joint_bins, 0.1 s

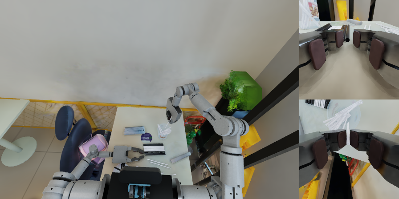R joints 31 89 117 47 -27 72 -95, 588 -214 282, 12 -1 -99, 92 39 11, 19. L joints -82 -75 110 -93 -98 65 99, 357 11 19, 8 -99 -12, -100 -8 -4, 33. Camera -53 -19 1335, 64 0 -77, 4 -100 3

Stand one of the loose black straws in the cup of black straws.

127 129 127 130 128 125 129 46 128 128 129 128 129 127 128 76
